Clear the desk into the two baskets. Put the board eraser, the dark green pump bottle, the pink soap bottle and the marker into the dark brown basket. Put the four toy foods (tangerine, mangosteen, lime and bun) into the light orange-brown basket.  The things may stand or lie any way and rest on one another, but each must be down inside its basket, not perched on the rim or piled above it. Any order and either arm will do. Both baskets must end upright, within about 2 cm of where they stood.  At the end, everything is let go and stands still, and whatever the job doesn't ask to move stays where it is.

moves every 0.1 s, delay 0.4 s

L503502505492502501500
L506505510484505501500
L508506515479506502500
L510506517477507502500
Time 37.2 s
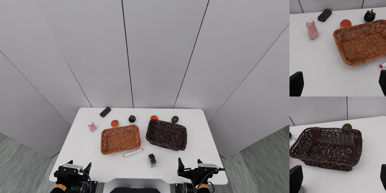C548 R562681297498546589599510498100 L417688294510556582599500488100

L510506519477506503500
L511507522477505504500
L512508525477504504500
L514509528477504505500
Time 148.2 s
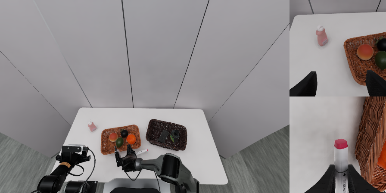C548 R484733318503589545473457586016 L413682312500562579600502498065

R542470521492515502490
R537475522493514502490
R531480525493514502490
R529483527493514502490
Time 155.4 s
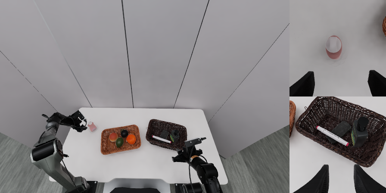C548 R555687313481574565597502526032 L388714365528591531572501431071

R501495494506501500500 L502505507499502498500
R500497496504500500500 L502503505
R500498498 L502502503
L503501500
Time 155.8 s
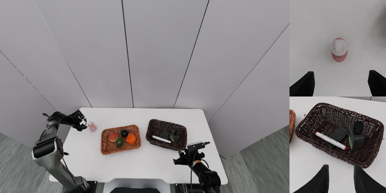C548 R556685311482568571597502522032 L387715368529591531571502430071

L504501499
L504501499
L503501499
L503501499
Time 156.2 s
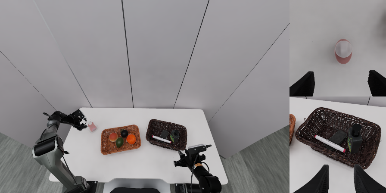C548 R557685309483565574598501521032 L386716369529591531571502429071

L502500500
hold
hold
hold
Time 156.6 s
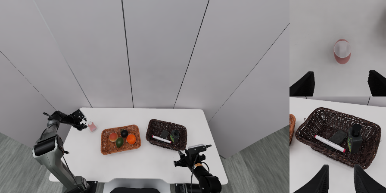C548 R557685309483565574598501521032 L387716369530591530570501429071

hold
L505513504501500499500
L509525508501499499500
L511534511
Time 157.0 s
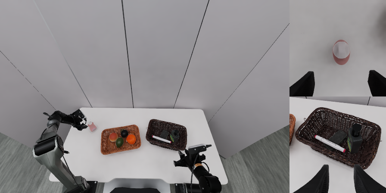C548 R556685309483565574598501521032 L387716369530590530570500429071

L511536511
L508527509
L506522508
L505518507
L505517505
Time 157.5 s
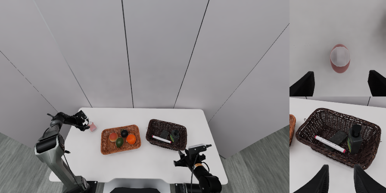C548 R556684309483564575598501521032 L390723371532590530571498429071

L504514503
L503512503
L503511503
L503511502
